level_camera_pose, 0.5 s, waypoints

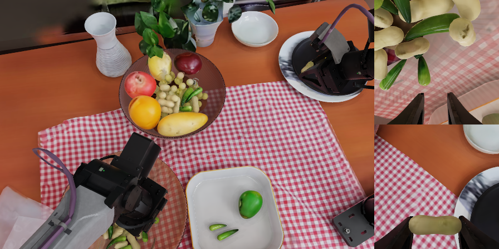R 289 553 399, -51 75 42, 66 2 75, 41. L -71 640 85, 25 97 -5, 54 -9 84, 21. Camera 698, 0 91 42, 100 0 0
R572638350449575542566502575041 L482660271525597495554491584021

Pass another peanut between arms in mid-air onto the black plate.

R585646360463583541572497569036 L481659271521598496553493585020
